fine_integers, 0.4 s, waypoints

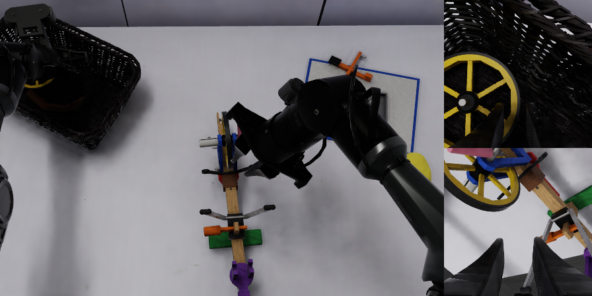R 333 -19 188, 2 41 -91, -61 -72 -34, 22. L 585 336 54, 49 8 -87, 17 -99 0, 17. Camera 28 14 931, 40 0 -92, 1 -100 0
33346,-1882,18810,-25783,8819,1581,2200,58492,33605,5440,-29846,-2532,-8016,1735

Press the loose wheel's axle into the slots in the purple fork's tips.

33974,-1509,18193,-27962,5582,-1702,2172,58491,33580,5522,-29870,-2469,-8052,1654
